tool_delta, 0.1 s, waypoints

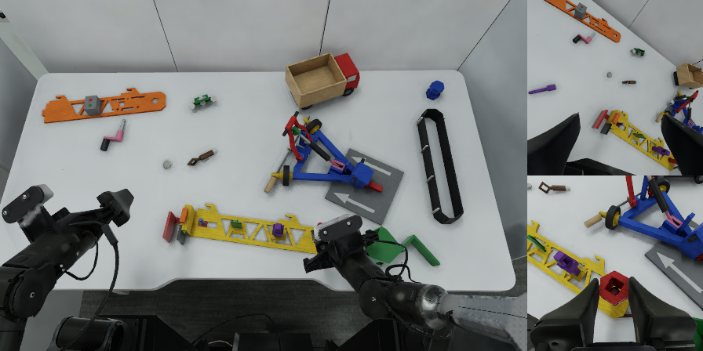R 110 757 202, -30 68 66, 91 1 40, 30. L -273 589 198, 12 72 69, 83 -45 33, 90. Camera 847, -2 92 40, 100 2 0

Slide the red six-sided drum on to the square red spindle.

R501501504501500498470 L501500500501500500501
